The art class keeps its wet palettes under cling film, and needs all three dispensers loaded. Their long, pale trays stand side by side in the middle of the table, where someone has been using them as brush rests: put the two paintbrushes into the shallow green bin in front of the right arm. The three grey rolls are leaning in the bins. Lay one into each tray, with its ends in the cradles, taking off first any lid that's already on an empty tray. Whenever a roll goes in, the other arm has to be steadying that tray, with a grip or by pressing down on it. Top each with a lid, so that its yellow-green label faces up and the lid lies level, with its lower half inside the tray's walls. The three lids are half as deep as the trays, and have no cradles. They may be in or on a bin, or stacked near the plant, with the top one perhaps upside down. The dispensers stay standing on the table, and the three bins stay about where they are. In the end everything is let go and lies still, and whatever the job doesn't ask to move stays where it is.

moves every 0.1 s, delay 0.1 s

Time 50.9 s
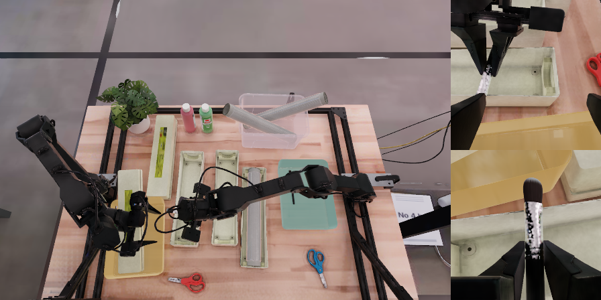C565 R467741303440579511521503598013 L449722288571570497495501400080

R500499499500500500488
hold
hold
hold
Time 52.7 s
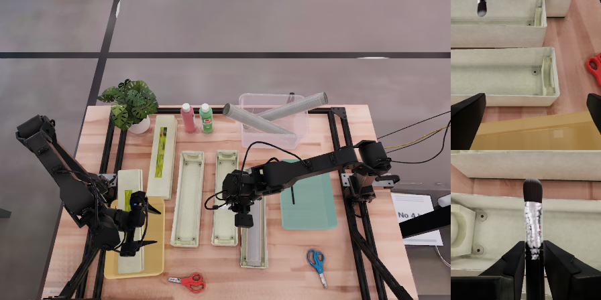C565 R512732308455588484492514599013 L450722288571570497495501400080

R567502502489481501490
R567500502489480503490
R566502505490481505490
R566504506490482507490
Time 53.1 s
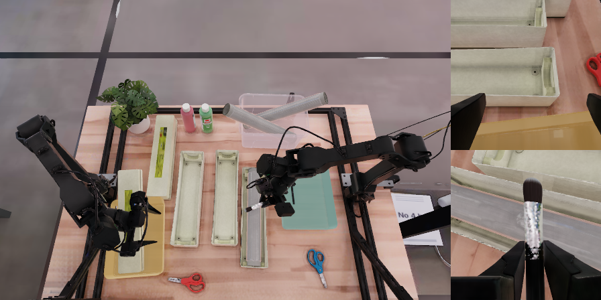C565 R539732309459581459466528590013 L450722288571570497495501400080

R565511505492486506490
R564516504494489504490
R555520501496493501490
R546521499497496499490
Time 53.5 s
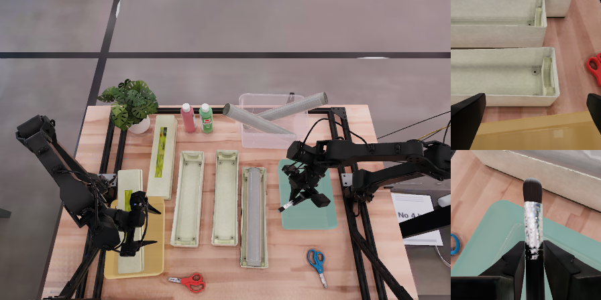C565 R564737311462574445450533580013 L450722288571570497495501400080

R530522498498498498490
R518522498
R507523499
R502525499
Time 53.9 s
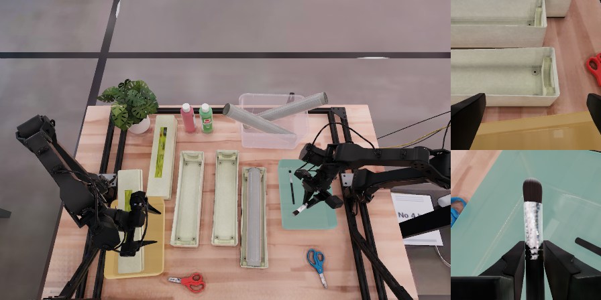C565 R572747310464574443450536579013 L450722288571570497495501400080

R500523500
R500519500
R500511500500500500518
R501504500500500499518
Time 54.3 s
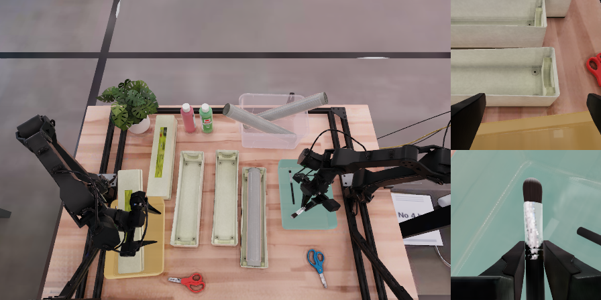C565 R572753310463574443449535579015 L450722288571570497495501400080

R500500500500500499515
hold
hold
hold
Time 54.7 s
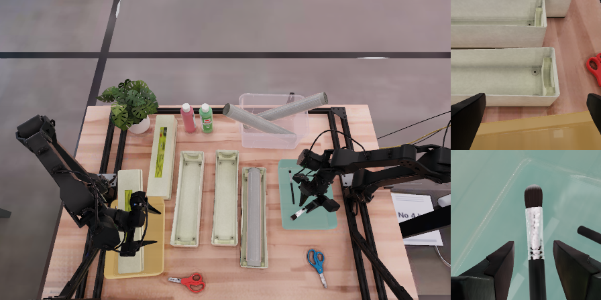C565 R572753310464574443449536579030 L450722288571570497495501400080

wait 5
R500492500 L507502501500499499500
R500484500 L515504502
R500475500 L529509503501499498500
R502471500 L539512503501499498500
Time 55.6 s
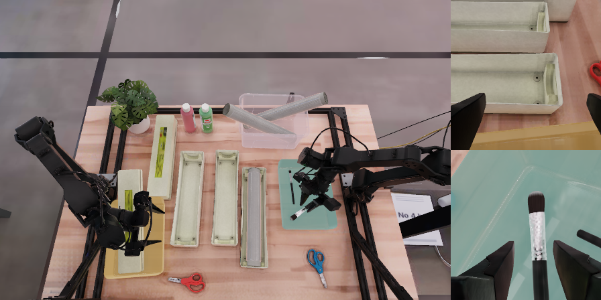C565 R572748310464574443450536579030 L455724288572569498496501400080

R496474507502501500500 L548515505501499497500
R492480513505502499500 L553516507
R486479527511505497533 L553516507500501496500
R485476538515507494533 L551514506500501495500
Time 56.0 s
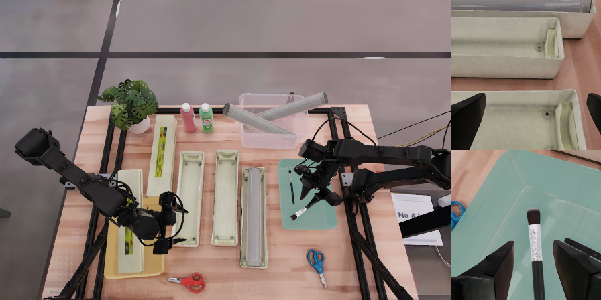C565 R569738315464578450453531583042 L476731291575566498497501400080

R486472546517508489521 L543512504500501494500
R488471548518508486500 L536510504500500494500
R490472549518509484500 L525507502500501495500
R491473550518508483500 L518505502500501496500
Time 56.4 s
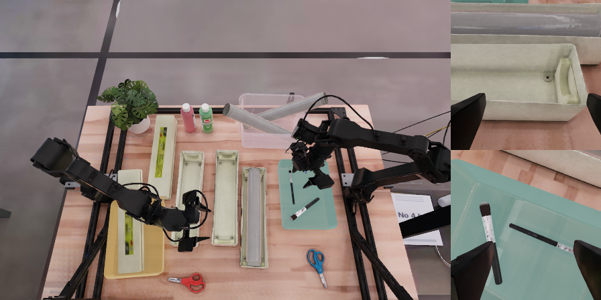C565 R564727335475594475467516593062 L490735293580560498497501400080

R491475552518507482500 L509503500
R490477553518507483500 L504501500
R488481556518506485500
R486483558517506486500
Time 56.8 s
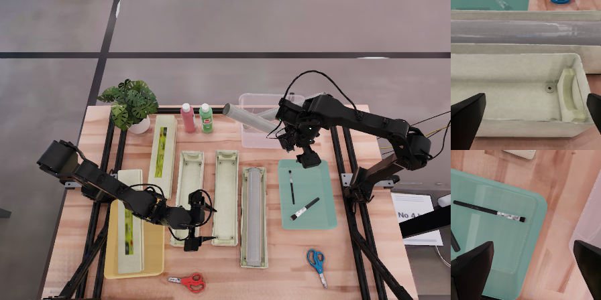C565 R559718356497600501478499598062 L493736293581559497496500400080

R486487560517505488500
R487489560516505490500
R490493557514504492500
R493494552512504494500
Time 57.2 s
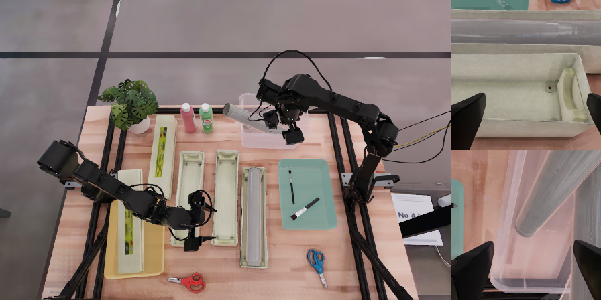C565 R554713382513596524484478596062 L493736293581559497496500400080

R497497541509503496500
R499499532507502497500
R501507519503501498500
R502512510
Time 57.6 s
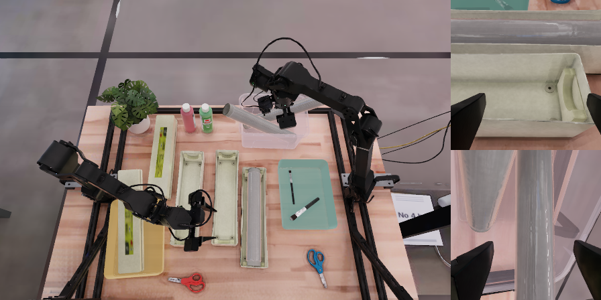C565 R553714393518593531486471595062 L493736293581559497496501400080

R502509504
R500503501
hold
hold
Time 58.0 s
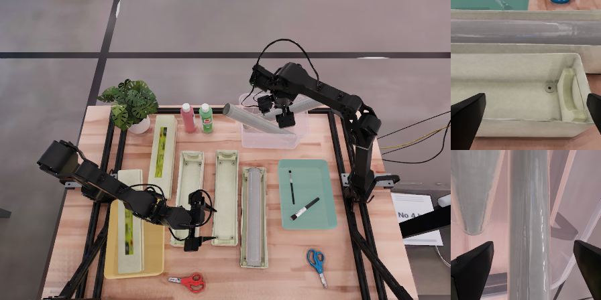C565 R553716394518594531485472595062 L493736293581559497496501400080

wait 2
R502507502501501499500 L500504499
R503514504 L500507498
R504520506500502498500 L500510498
R505523507 L500510498
R505521507 L500507500
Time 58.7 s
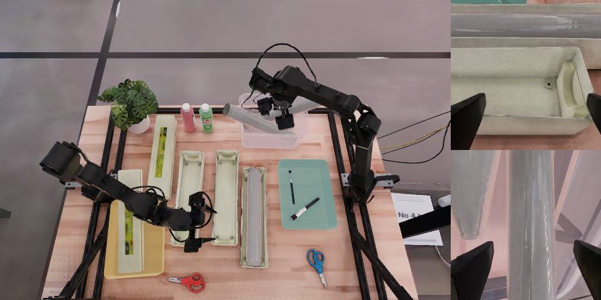C565 R555723396520593531487472595062 L493740292581559496495501400080

R504520507 L499505500
R503517506 L498506501
R503515504 L498506500
R502509503 L499505500
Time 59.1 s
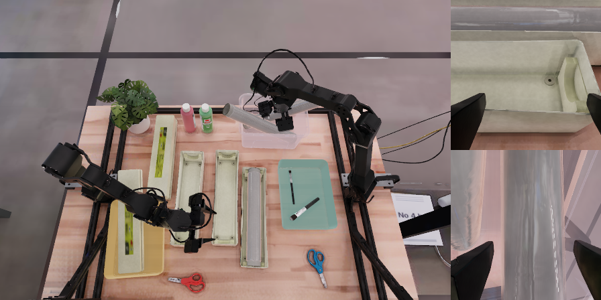C565 R556730398520593531487472595062 L493741292581558496495501400080

R501503501 L498506501
R500500500500501500460 L498505501
R500500500500501500460 L498504501
R500500500500500500460 L498504500
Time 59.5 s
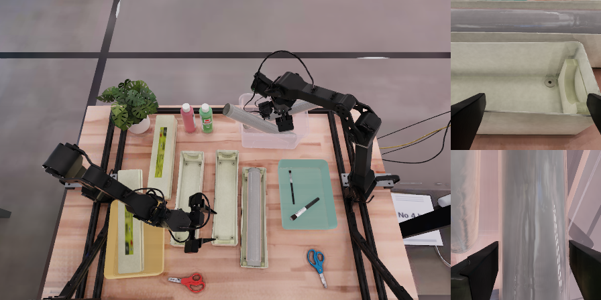C565 R557731399521593530487472595044 L493741292582557497495500400080

R499500500500500500460 L499504501
R500501500500500500460 L499504501
R500501500500500500460 L498504500
L498504500
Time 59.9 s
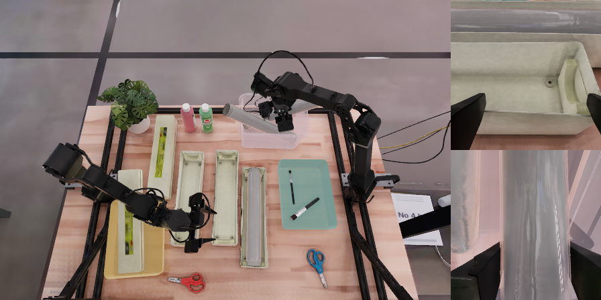C565 R557731399521593531487472595043 L493741292582557497496500400080

L498505500
L498505501
L498504501
L498504501
L498505501
L498504501
L498504501
L498504501
L499504501
L498504501
L498504500
L498504501
R502491500 L498504501
R504482499 L498504501
R505470501501500501490 L498504501
R506464502503500503490 L498504501
R510452503506500507490 L498504501
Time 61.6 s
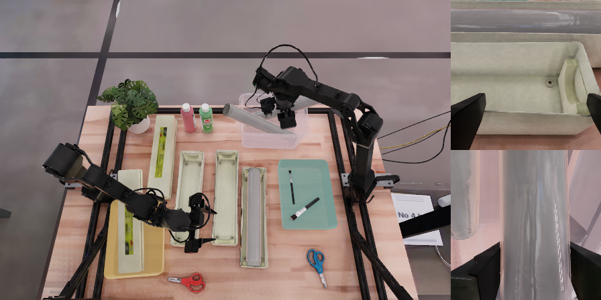C565 R559719399519593532488469595043 L493741292582557497496500400080

R513443503508499511490 L498504501
R510442497508496512490 L498504500
R506446491507494512490 L498505501
R498457483505490511490 L498504500
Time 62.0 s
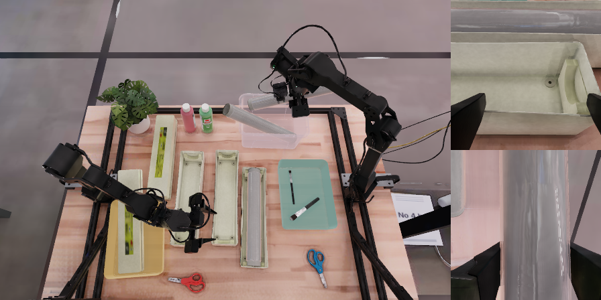C565 R562700398504591541489460591043 L493741292582557497496500400080

R493465479504487510490 L498504501
R482475472500482508490 L498504500
R475481467498479506490 L498504500
R468490463496475504490 L499504501
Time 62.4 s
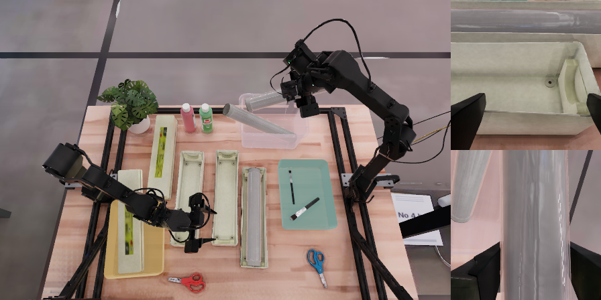C565 R554688386482590539471457586043 L493741292582557497496500400080

R463498459495472503490 L499504501
R460505458493472501490 L498504501
R460510458492472499490 L498504501
R460514458492473498490 L498504501
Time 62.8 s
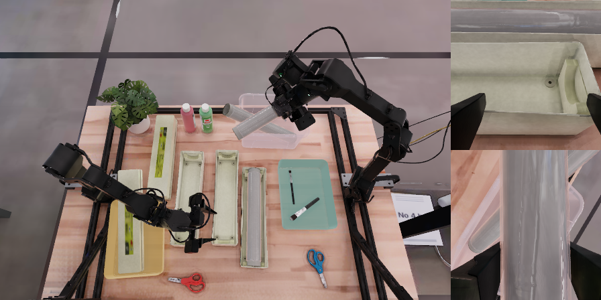C565 R541690372470593523444464575043 L493741292582557497496501400080

R461517457492473498490 L498504501
R463520456493474498490 L498505501
R464522456493474497490 L499503501
R465526457493475497490 L499503501
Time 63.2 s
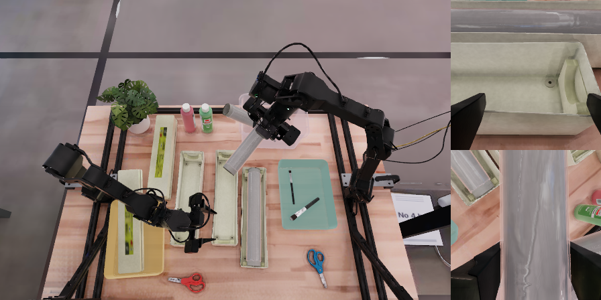C565 R525699355470595501419474553043 L493741292582557497496500400080

R465528457493475497490 L498503500
R467531459493476497490 L499503500
R467533460493476497490 L499504501
R469535465494478498490 L499503500
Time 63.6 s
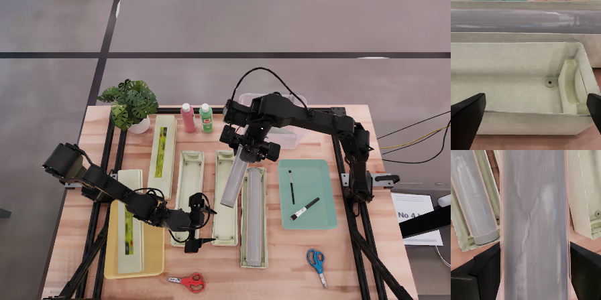C565 R512712339478596482405482525043 L493741292582557497496500400080

R471535471495480500490 L499503500
R477531479497486501490 L499503501
R482527486499490501490 L498502500
R490521489500495501490 L499503500
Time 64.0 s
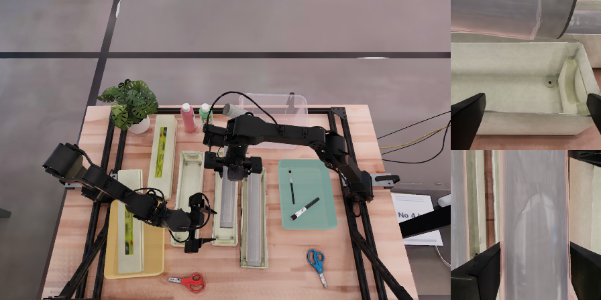C565 R502726330483595473401484505043 L493741292582557497496500400080

R497516489 L499503501
R499507493 L499503500
R499500497 L498504500
R500497499 L499503500
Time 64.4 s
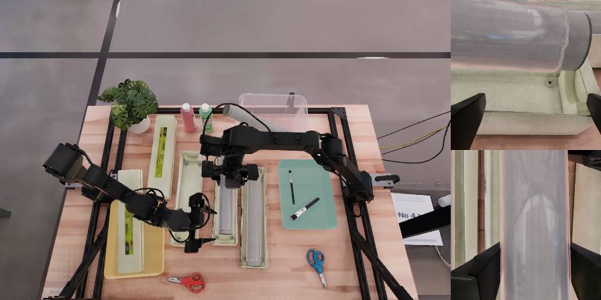C565 R502731327483595473401483503043 L493741292582557497496500400080

R500497500 L498503500
R500498500 L499503501
R499498499 L499503500
L499503500
R499497500 L499503500
L499503501
L498503500
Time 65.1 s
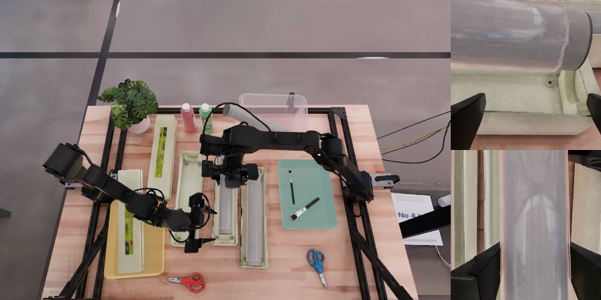C565 R501730327483595473402483503043 L493741292582557497496500400080

L499503500
L499503500
L499503501
L499503500
R501505496502501500490 L499502500
R501511493504503501490 L498503500
R501514492503503498490 L499503500
R501514495501502494490 L499503500
R501515496499501491490 L499503501
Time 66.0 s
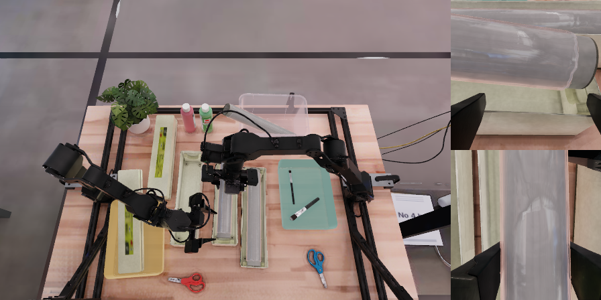C565 R502735324486596477401487506043 L493741292582557497496500400080

R500518495499501490490 L498503500
R500517494500501491490 L499503500
R500513495500501493490 L498504500
R500510494499501496490 L499503501
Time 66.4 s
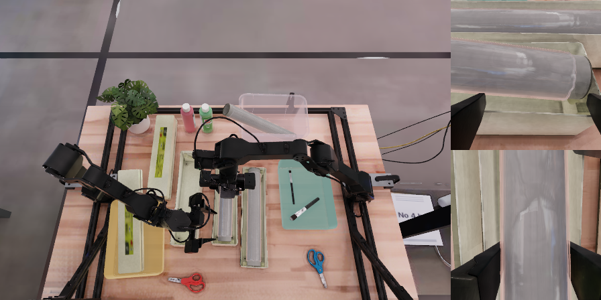C565 R502741322496597476400498506043 L493741292582557497496500400080

R500507491498500498490 L498503500
R500508494495500500490 L499503501
R500511497492500500490 L498504500
R501513499491500500490 L499503501
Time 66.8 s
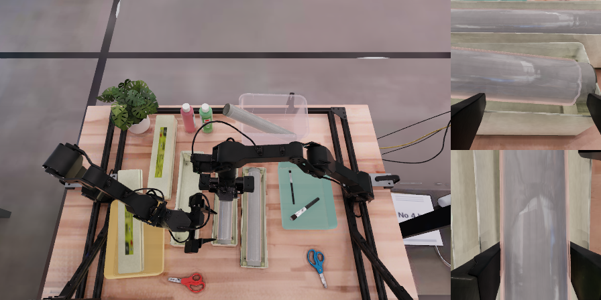C565 R502745321497595469400500508043 L493741292582557496495500400080

R500511500492500500490 L498503500
R500507500495500500514 L499503501
R500503500498500500509 L498503500
R500500500500500500507 L499503500
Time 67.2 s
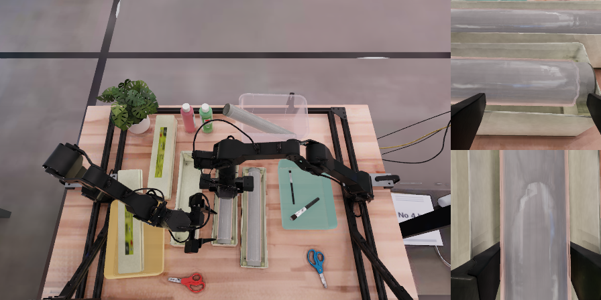C565 R502747320497593463400500507047 L493741292582557496495500400080

L499503501
L499503501
L499503501
L498503500
L498503500
L499503501
L499503501
L498503500
L498503500
L499503501
L499503501
L499503500
L499503500
L499502501
L499503501
L499503500
R501492503 L498503500
R501483507 L499503501
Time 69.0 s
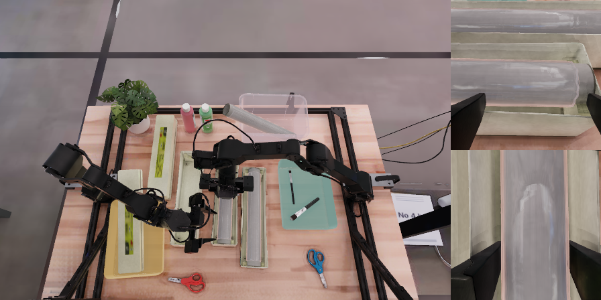C565 R502747320497593464400500507048 L493741292582557496495500400080

R500476510500500502500 L499503501
R499474513501500504500 L499503500
R495477524504500507500 L499503500
R491480533507500509500 L499503500
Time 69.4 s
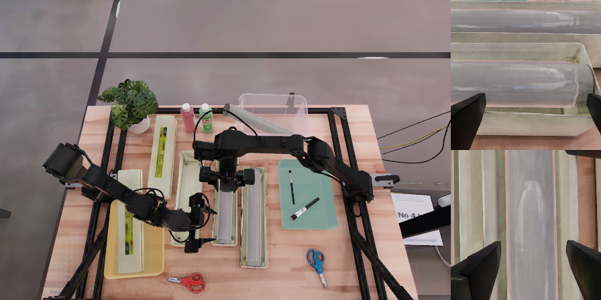C565 R501737326493593465400495507051 L493741292582557496495500400080

R490485538509501510500 L499502501
R490488537510501510500 L499502501
R492496527508501508500 L499502500
R494502519506500505500 L498503500
